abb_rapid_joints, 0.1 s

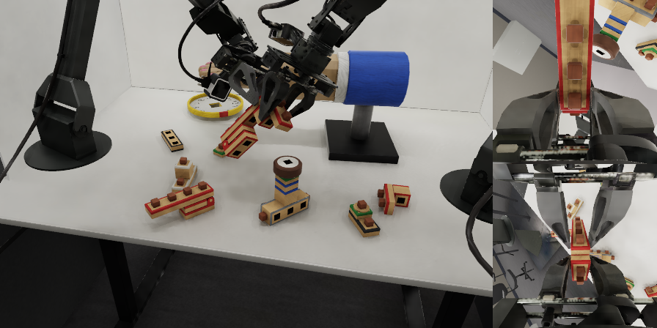R joints 42 -3 37 39 47 -22, 181 10 195, -14 51 -85, 61 -63 -48, 31. L joints -23 26 13 -47 100 -72, 219 39 204, -79 -44 -42, 61 -63 -49, 31. Camera -451 -73 476, 84 17 -52, 20 -98 0
T_ROB_R: MoveAbsJ [41.9,-2.8,37.0,38.6,47.2,-21.6], vmax, fine, tool0;
T_ROB_R: g_MoveTo 30.6;
T_ROB_L: MoveAbsJ [-23.1,26.3,12.9,-46.6,99.9,-71.6], vmax, fine, tool0;
T_ROB_L: g_MoveTo 30.9;

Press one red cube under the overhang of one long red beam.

T_ROB_R: MoveAbsJ [41.8,-3.6,38.3,39.0,47.3,-22.1], vmax, fine, tool0;
T_ROB_R: g_MoveTo 0.0;
T_ROB_L: MoveAbsJ [-23.8,26.7,12.5,-46.8,100.0,-71.5], vmax, fine, tool0;
T_ROB_L: g_MoveTo 0.0;
